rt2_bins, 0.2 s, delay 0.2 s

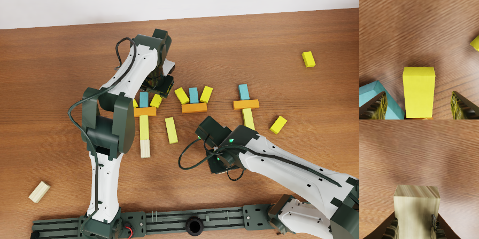R 163 -95 50, -1 0 -100, 18 -98 -1, 29. L 424 97 35, -5 1 -100, -43 -90 1, 58. Camera 54 31 787, 33 -1 -94, -6 -100 -1

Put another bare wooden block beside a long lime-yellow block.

0 145 96 129 125 131 117 255 85 116 127 127 126 172 97
